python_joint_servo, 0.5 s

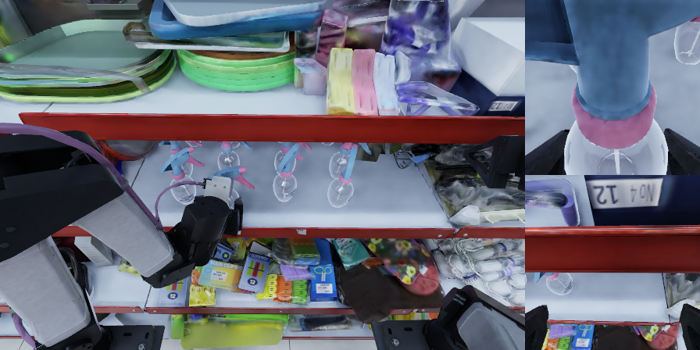R joints -41 37 60 -64 -35 -25, 193 -350 305, 84 3 -55, 1 -100 -4, 90. L joints -51 104 19 58 -36 -17, 298 97 62, 91 -19 -36, -21 -98 0, 60. Camera -75 17 558, 68 -2 -74, -2 -100 1
right.servo_j([-0.721, 0.654, 1.042, -1.121, -0.611, -0.433])
right.gripper.move(0.090)
left.servo_j([-0.897, 1.808, 0.334, 1.005, -0.633, -0.293])
left.gripper.move(0.060)

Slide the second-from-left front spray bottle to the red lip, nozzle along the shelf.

left.servo_j([-0.902, 1.808, 0.316, 1.033, -0.627, -0.271])
left.gripper.move(0.020)
